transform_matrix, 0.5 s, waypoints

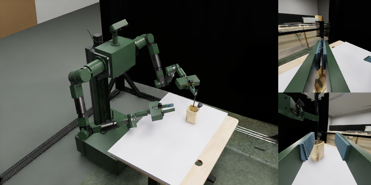R 622 -73 170, 74 65 18, 66 -75 1, 43. L 712 68 245, 81 -54 -20, -56 -83 -1, 4. Base. Head 0 49. Camera 1301 -1374 1285, -49 67 -56, 81 59 0
right matrix: -0.138 0.663 0.736 0.622 -0.111 -0.749 0.654 -0.073 0.984 0.009 0.177 0.170; gripper: 0.043
left matrix: 0.158 -0.558 0.815 0.712 -0.119 -0.830 -0.545 0.068 0.980 -0.010 -0.198 0.245; gripper: 0.004
base: 0.000 0.000 0.000
head: 0.000 0.850

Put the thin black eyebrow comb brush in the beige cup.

right matrix: -0.139 0.664 0.735 0.622 -0.110 -0.748 0.655 -0.073 0.984 0.010 0.177 0.170
left matrix: 0.157 -0.554 0.817 0.718 -0.120 -0.832 -0.541 0.065 0.980 -0.013 -0.197 0.246; gripper: 0.000
head: 0.000 0.847
